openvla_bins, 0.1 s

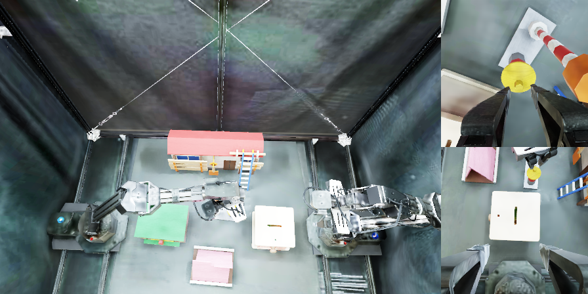R 292 206 904, -47 37 80, 2 -90 43, 54. L 48 236 1132, -3 44 90, -40 -83 39, 23. Camera 1238, 2 -43 -90

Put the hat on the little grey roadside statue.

128 128 128 128 128 128 215 130 129 118 129 124 110 93
